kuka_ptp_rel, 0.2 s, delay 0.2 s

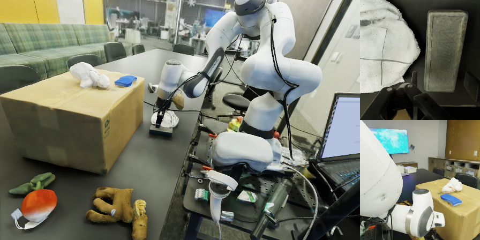R joints -76 51 48 -135 -89 153 31, 449 -120 59, 13 0 -99, -24 97 -3, 66. Camera 179 664 566, 17 -86 -49, -95 -28 15

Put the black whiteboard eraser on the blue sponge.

PTP_REL {A1 0.56, A2 1.00, A3 -0.60, A4 0.78, A5 -1.78, A6 -0.05, A7 1.33}
GRIP(66.2)
